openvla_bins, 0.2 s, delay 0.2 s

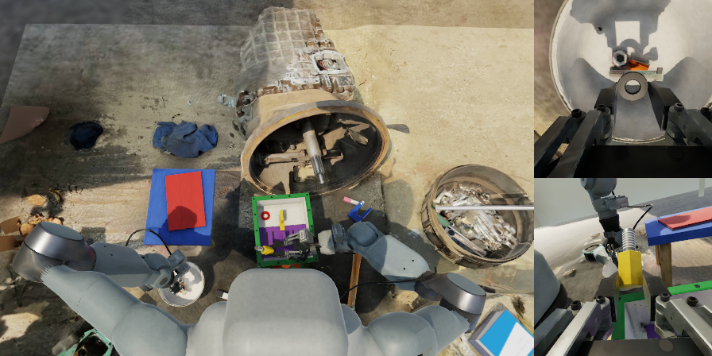R 9 233 1353, -98 16 13, -8 -85 52, 24. L -319 375 1479, 1 38 93, 70 66 -28, 32. Camera 1583, -1 -38 -93

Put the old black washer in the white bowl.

128 128 128 128 128 128 0 128 129 132 128 128 128 46
